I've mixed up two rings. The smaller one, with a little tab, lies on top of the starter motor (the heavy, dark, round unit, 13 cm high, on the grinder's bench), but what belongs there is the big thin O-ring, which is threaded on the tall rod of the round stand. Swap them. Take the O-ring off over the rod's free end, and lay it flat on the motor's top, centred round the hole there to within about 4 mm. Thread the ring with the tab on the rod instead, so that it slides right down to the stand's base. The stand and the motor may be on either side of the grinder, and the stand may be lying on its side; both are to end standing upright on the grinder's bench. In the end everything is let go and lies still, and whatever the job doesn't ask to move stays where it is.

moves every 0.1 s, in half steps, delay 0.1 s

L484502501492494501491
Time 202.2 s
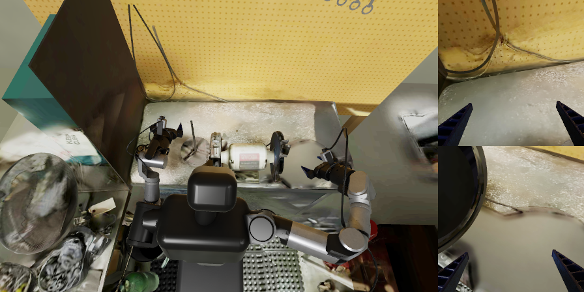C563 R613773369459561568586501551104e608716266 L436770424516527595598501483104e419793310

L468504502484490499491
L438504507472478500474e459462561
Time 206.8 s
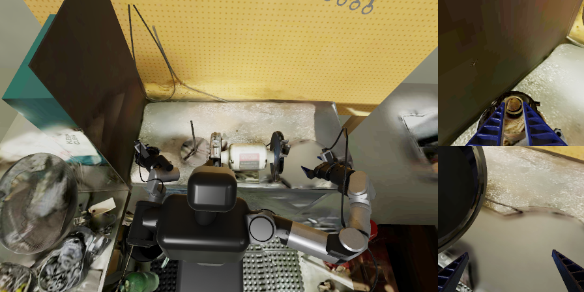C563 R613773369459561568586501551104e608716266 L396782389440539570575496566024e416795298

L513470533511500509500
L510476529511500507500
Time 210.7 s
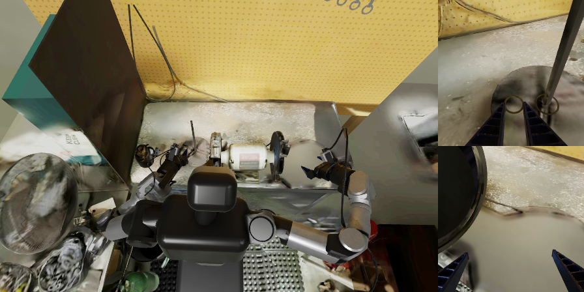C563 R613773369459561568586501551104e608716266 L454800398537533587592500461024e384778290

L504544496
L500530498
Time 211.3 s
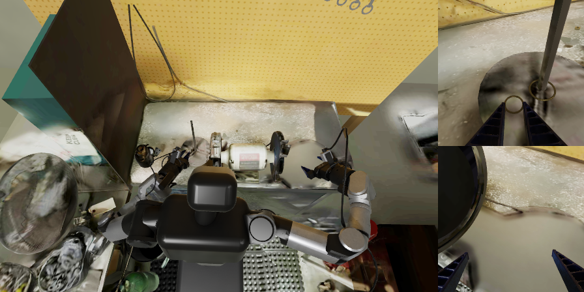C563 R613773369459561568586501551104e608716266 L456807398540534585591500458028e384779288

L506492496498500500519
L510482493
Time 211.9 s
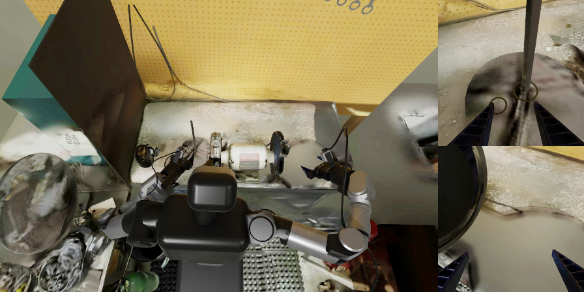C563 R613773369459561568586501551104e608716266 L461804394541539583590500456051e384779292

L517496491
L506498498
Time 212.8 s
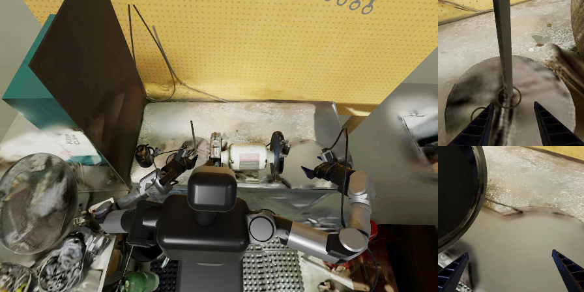C563 R613773369459561568586501551104e608716266 L466805394552540575582499443051e380773299

L502516522502516500500
L501520510500508500500
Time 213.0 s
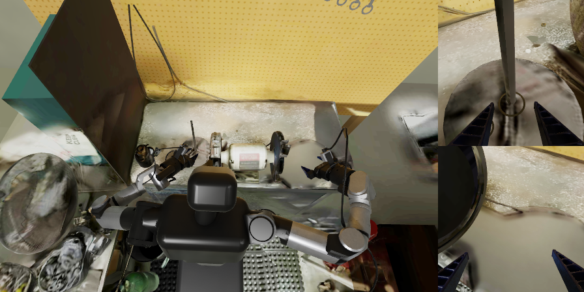C563 R613773369459561568586501551104e608716266 L466805397558540571578500437051e377768303

L498514504
L500508500
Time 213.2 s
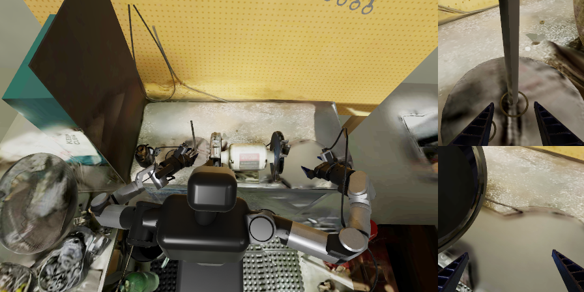C563 R613773369459561568586501551104e608716266 L466807398559540570577500436051e377767305

L500506500
L500506498
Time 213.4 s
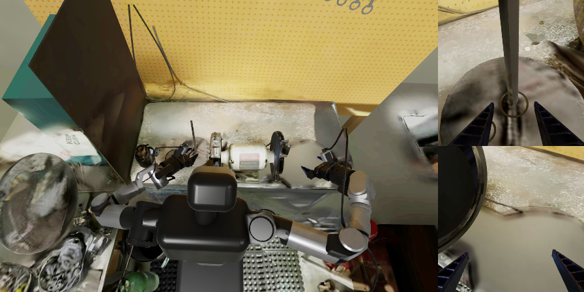C563 R613773369459561568586501551104e608716266 L467807398559539570576500436051e377767305

L498506498
L498506498
L498506498
L498506498
L498506498
L498506498
L498506498
L498504498
L498504498
L498504498
L500504500498500502478
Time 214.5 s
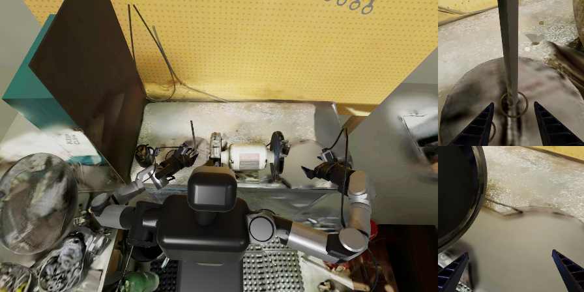C563 R613773369459561568586501551104e608716266 L467807398559539570576500435051e377767305

L500506500498500502478
L498504500498500502486
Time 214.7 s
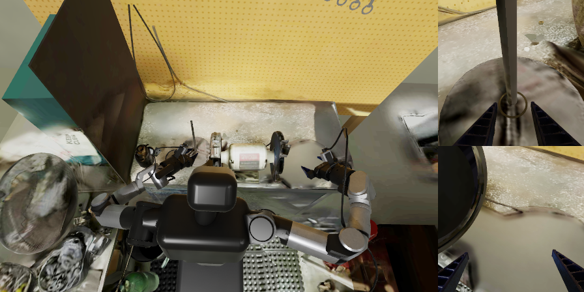C563 R613773369459561568586501551104e608716266 L467807398560539570576500435039e377767305

L496504500498498500494
L498494502498498500494
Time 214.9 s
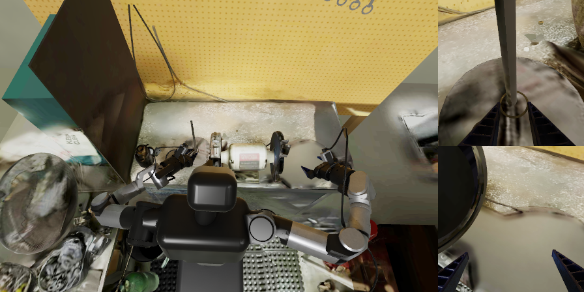C563 R613773369459561568586501551104e608716266 L467807398560539570576500435035e377767305

L500482504498498500494
L502454504500500500504
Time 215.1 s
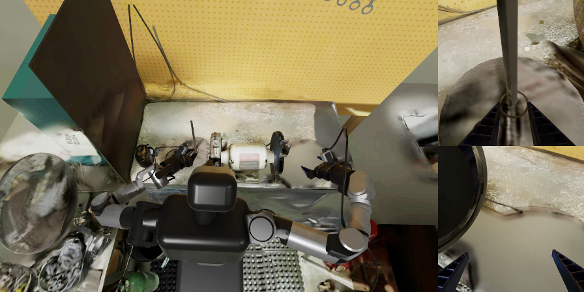C563 R613773369459561568586501551104e608716266 L467807398559541570577500436035e377767305

L504428506
L506426506
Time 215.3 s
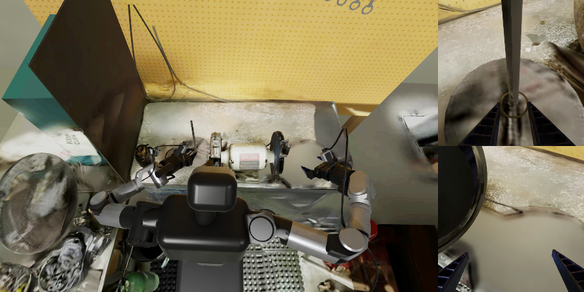C563 R613773369459561568586501551104e608716266 L466802398558542570577499436035e376764307

L506440504
L506464502
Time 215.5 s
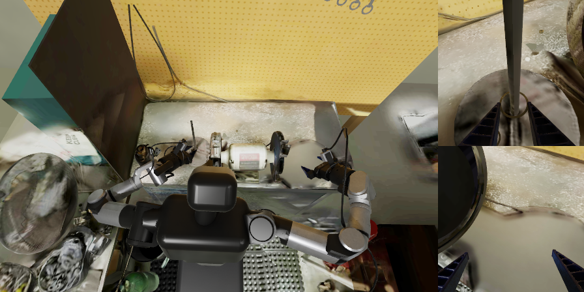C563 R613773369459561568586501551104e608716266 L466798398558541570577499436035e375762308

L506480502
L504490502
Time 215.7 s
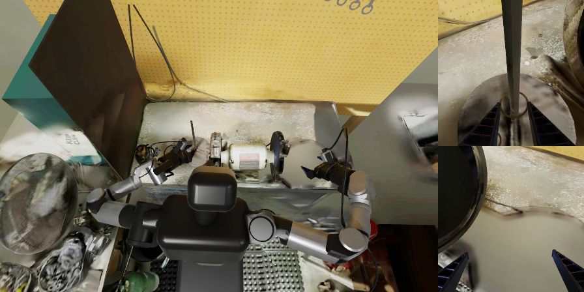C563 R613773369459561568586501551104e608716266 L466796398559541570577500436035e374761308

L504488502
L504488502
L504490502
L506488502
L506488502
L506488502
L506488502
L506488502
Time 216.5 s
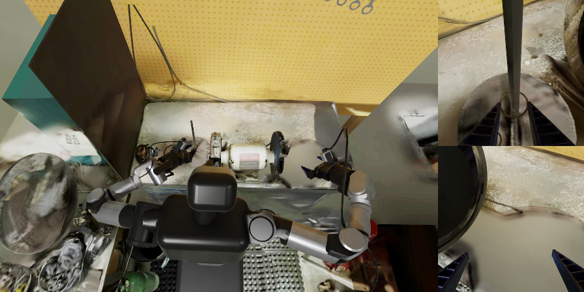C563 R613773369459561568586501551104e608716266 L466795398558541570577500436035e374761309

L504492500
L502494500
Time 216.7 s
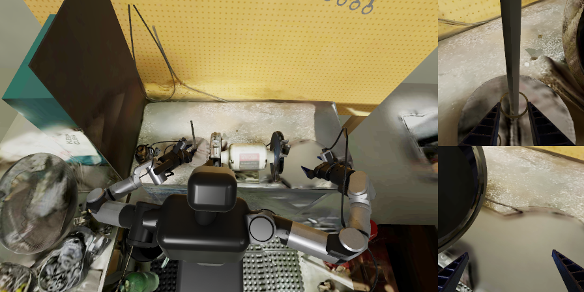C563 R613773369459561568586501551104e608716266 L467795398559541570577500436035e374761309

hold
hold
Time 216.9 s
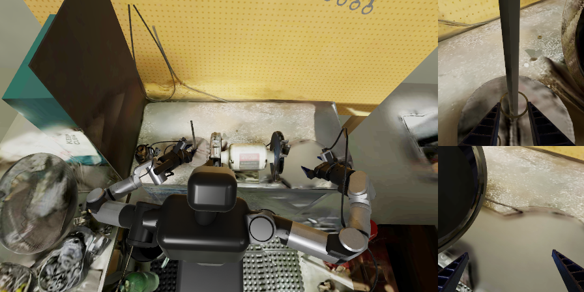C563 R613773369459561568586501551104e608716266 L467794398559540570577500436035e374761309

hold
L502484500504500498500
L502470500506500496500
L500438500509502491500
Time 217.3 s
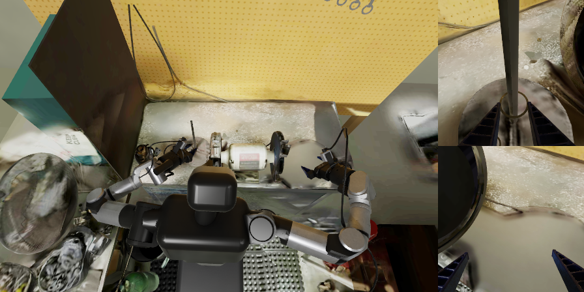C563 R613773369459561568586501551104e608716266 L467791398560538571577500436035e374760308

L498412500513502489500
L500396500517502487500
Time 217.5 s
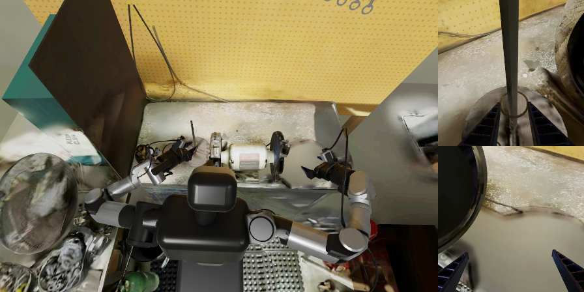C563 R613773369459561568586501551104e608716266 L467785399561534572576499435035e373758308

L502394498517504487500
L500392498517504487500
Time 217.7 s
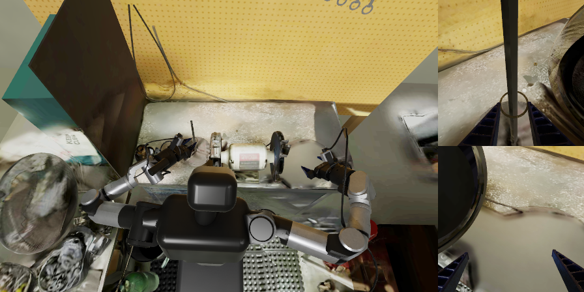C563 R613773369459561568586501551104e608716266 L467774399563526573576499435035e371756307

L498392500517502485500
L498392500517502485500
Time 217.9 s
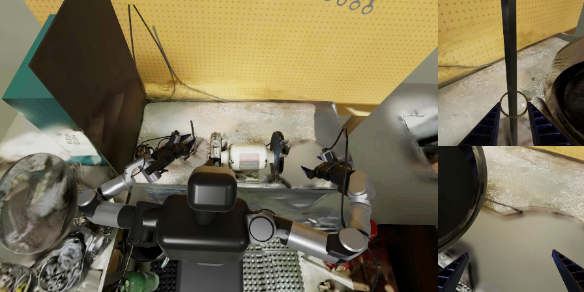C563 R613773369459561568586501551104e608716266 L467763399565519573575499434035e370753306

L500392498517502487500
L500390498517502487500e498494502
